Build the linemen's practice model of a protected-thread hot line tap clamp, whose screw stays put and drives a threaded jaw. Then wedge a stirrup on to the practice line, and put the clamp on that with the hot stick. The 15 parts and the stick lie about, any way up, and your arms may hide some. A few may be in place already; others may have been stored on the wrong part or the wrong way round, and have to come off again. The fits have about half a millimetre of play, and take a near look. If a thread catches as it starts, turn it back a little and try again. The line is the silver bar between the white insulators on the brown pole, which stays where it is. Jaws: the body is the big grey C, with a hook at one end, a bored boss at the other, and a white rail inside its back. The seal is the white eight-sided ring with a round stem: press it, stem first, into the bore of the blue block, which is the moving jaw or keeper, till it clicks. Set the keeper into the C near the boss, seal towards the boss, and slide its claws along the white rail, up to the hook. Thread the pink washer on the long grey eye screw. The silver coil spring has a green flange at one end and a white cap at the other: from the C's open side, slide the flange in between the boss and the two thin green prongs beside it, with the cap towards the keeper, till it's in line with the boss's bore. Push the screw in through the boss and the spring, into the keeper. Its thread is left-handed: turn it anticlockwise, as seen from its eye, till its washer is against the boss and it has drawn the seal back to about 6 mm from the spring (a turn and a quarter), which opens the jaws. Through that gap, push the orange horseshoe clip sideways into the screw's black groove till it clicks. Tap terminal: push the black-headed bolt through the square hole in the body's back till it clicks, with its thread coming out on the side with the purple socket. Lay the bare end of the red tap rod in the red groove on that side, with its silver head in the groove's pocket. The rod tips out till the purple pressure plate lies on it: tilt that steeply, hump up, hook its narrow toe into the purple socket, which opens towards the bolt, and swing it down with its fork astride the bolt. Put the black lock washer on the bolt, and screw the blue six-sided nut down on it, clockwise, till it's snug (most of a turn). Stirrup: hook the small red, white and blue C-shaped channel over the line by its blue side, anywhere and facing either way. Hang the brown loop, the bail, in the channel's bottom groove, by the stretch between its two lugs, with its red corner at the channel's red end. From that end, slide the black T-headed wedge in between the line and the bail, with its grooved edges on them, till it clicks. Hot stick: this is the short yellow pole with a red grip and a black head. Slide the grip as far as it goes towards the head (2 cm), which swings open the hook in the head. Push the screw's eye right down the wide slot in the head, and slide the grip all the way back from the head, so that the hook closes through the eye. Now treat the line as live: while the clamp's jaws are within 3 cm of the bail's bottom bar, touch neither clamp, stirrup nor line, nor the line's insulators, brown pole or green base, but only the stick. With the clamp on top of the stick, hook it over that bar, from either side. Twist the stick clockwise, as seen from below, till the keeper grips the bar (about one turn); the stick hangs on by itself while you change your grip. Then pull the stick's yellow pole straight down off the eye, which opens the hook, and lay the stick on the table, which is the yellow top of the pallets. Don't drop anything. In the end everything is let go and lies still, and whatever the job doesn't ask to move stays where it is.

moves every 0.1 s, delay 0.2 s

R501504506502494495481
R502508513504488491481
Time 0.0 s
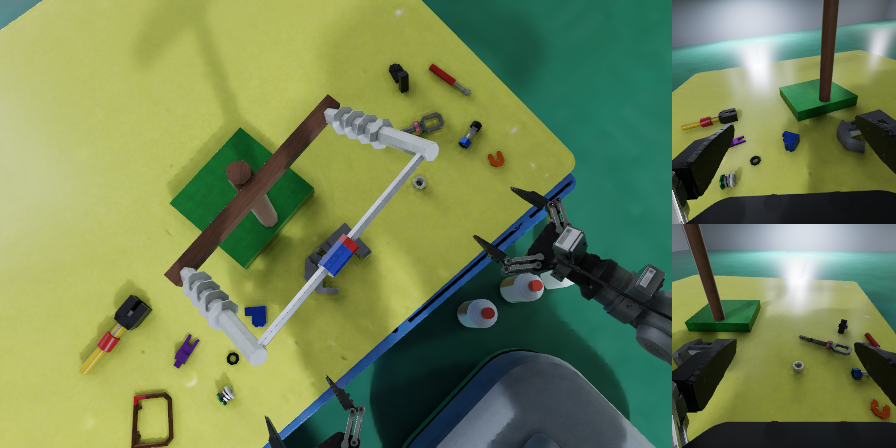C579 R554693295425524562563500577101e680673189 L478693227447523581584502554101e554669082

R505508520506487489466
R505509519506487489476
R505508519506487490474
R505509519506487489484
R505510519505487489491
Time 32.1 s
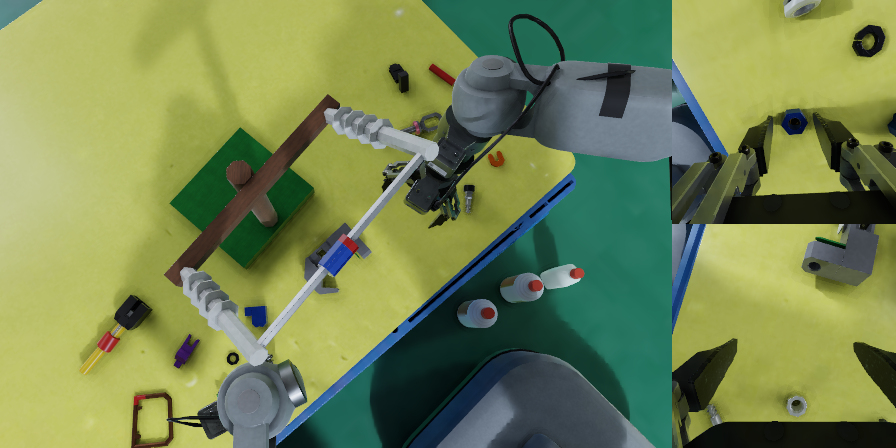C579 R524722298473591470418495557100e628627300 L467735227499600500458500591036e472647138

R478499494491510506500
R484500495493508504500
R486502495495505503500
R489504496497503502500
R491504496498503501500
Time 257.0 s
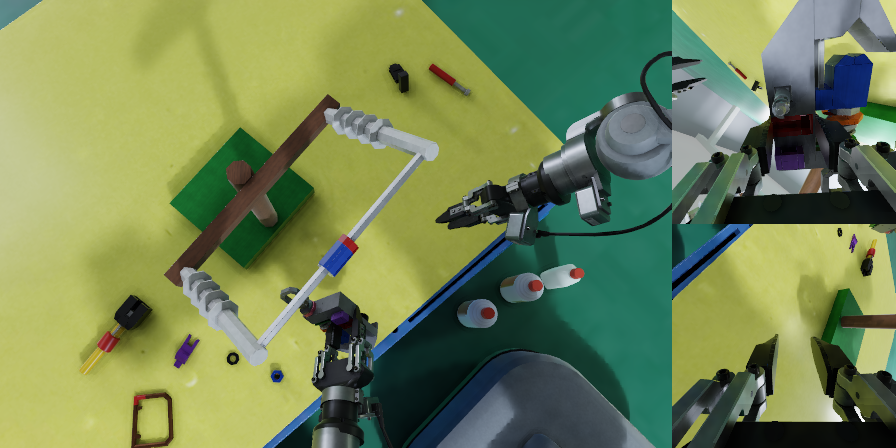C579 R539702290431570483428432513032e661594293 L500699255509551585421556475034e470624111

L528516498484503503490
L527518501484503503490
L524519505484503504490
L519521511484503504490
L514521517484503504490
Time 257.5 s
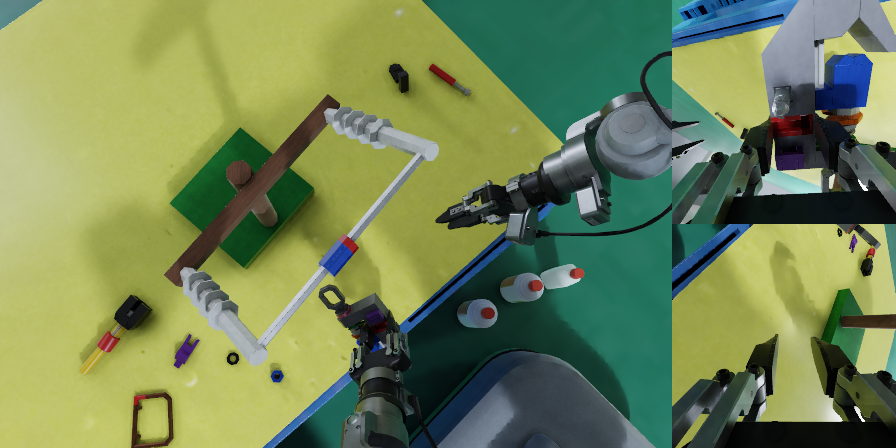C579 R539702290431570483428432513032e661594293 L514709254508575565417541463034e466628128

L505519523484503505490
L498516528484502505490e508508565
L491513531484501505490e512504564
L490512533484501504490
L488510531485501505490
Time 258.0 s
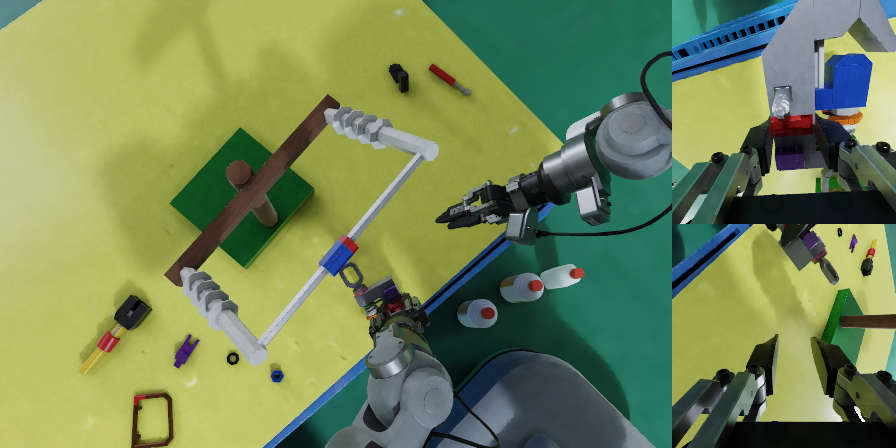C579 R539702290431570483428432513032e661594293 L520719262505592539412522457034e467632160

L488509527487501505490
L490509519489501503490
L491511512492500502490
L491512508495500503490e509487523
L494511505496500502490e507485519
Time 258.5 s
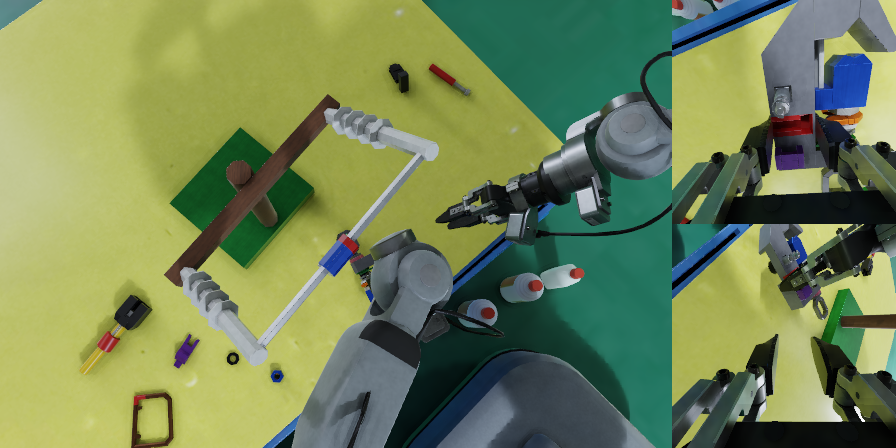C579 R539702290431570483428432513032e661594293 L517724275501599517410508457034e476630185

L493508503496500502490
L494507503496500502490
L496507502496501502490
L497507503497501501490
L496507502497500501490e506492512
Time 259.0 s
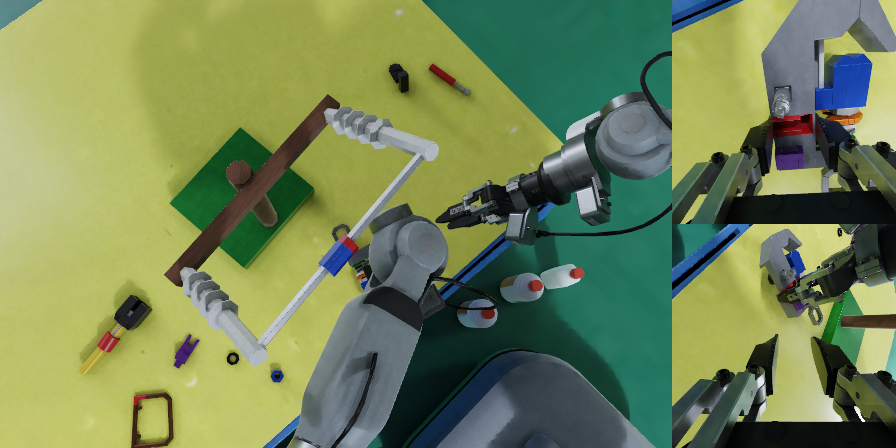C579 R539702290431570483428432513032e661594293 L516728278499599510410503457034e480627193

L497506499e504492508
L495502499
L495501499
L496501499
L497501499
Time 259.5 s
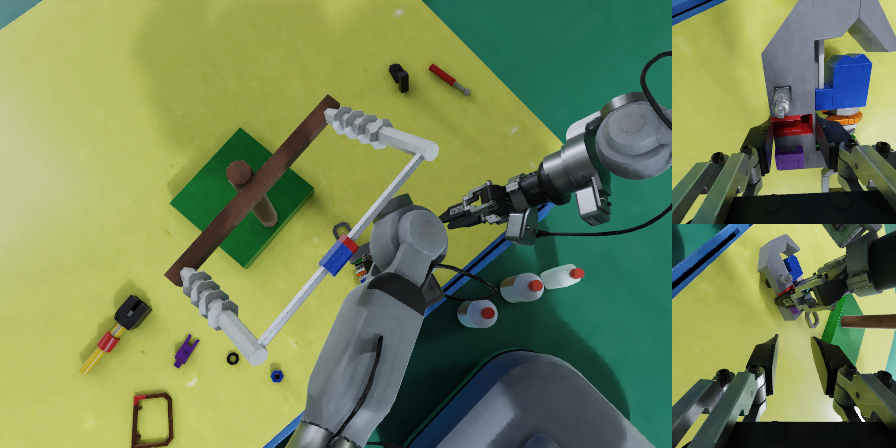C579 R539702290431570483428432513032e661594293 L516730279498600508410502457034e482626197

L497501498
L499501499
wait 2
L499503499
L499506499
L500506499
L501507498
